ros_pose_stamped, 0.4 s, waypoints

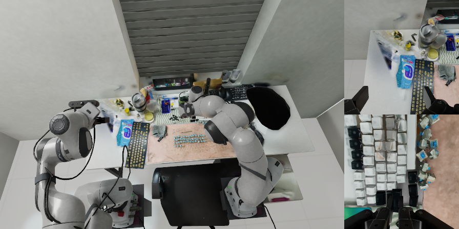R 558 -141 30, 0 0 -100, -100 5 0, 11. L 349 410 458, 48 1 -88, -1 -100 -1, 88. Camera -110 40 1320, 47 -2 -88, -7 -100 -2
right_pose: {position: {x: 0.5582, y: -0.1410, z: 0.0295}, orientation: {x: 0.691, y: -0.723, z: 0.001, w: 0.001}}
right_gripper: {position: 0.0110}
left_pose: {position: {x: 0.3488, y: 0.4105, z: 0.4579}, orientation: {x: -0.968, y: 0.004, z: -0.249, w: 0.004}}
left_gripper: {position: 0.0878}

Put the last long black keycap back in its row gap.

right_pose: {position: {x: 0.5552, y: -0.1419, z: 0.0301}, orientation: {x: 0.691, y: -0.723, z: 0.001, w: 0.002}}
right_gripper: {position: 0.0000}
left_gripper: {position: 0.0879}
